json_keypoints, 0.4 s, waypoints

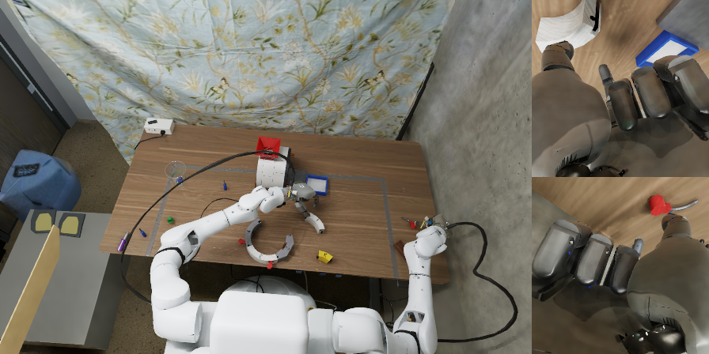R 506 -646 65, 26 20 -94, -29 95 12, 36, tips -38 -150 234, -35 -197 235, -9 -152 134, 12 -153 130, 32 -157 124. L 528 -165 93, -12 -23 -97, 86 -51 1, 40, tips -57 144 228, -56 195 230, -23 155 127, -2 156 126, 18 164 119. Camera -106 5 1329, 54 2 -84, 6 -100 1
{"right": {"points": [474.6, -670.2, 178.5, 514.3, -672.3, 61.9, 498.0, -619.4, 68.7], "thumb": [-38.2, -149.7, 234.5], "index": [-35.1, -196.8, 235.2], "middle": [-9.4, -151.7, 133.9], "ring": [12.0, -153.3, 129.6], "little": [31.9, -156.6, 123.7]}, "left": {"points": [542.6, -137.9, 209.3, 553.8, -180.4, 93.7, 502.0, -149.9, 93.0], "thumb": [-57.0, 143.5, 228.1], "index": [-55.6, 194.9, 229.5], "middle": [-23.0, 155.4, 127.5], "ring": [-2.0, 156.2, 125.9], "little": [18.4, 164.2, 119.5]}}

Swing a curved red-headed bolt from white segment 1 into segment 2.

{"right": {"points": [483.7, -660.3, 123.8, 523.2, -660.8, 7.3, 506.8, -609.0, 14.3]}, "left": {"points": [536.9, -145.6, 151.5, 549.4, -189.0, 35.8, 494.5, -156.5, 35.3], "thumb": [-56.6, 144.4, 228.0], "index": [-55.6, 194.7, 229.5], "middle": [-23.0, 155.3, 127.6]}}
